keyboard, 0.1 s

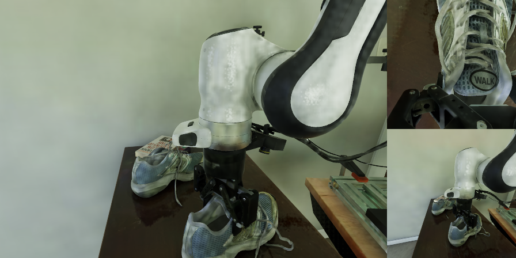R 55 325 361, 0 100 0, 62 0 -79, 77. Camera 393, 0 34 94, 100 0 0

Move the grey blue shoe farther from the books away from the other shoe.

> z12
